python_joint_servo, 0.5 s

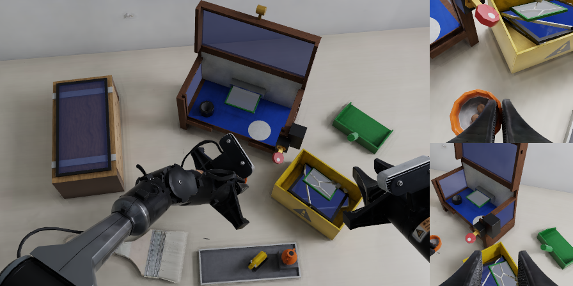R joints 15 45 -35 1 25 0, 261 -236 274, 85 22 -48, 24 -97 -1, 30. L joints -38 113 -70 -50 26 69, 329 -56 99, 24 -59 -77, -93 -37 0, 6. Camera 4 33 950, 44 -6 -89, -13 -99 0
right.servo_j([0.254, 0.784, -0.611, 0.009, 0.437, -0.001])
right.gripper.move(0.030)
left.servo_j([-0.655, 1.980, -1.230, -0.869, 0.446, 1.211])
left.gripper.move(0.006)

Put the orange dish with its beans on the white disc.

right.gripper.move(0.031)
left.servo_j([-0.595, 2.221, -1.652, -0.737, 0.669, 1.164])
left.gripper.move(0.000)
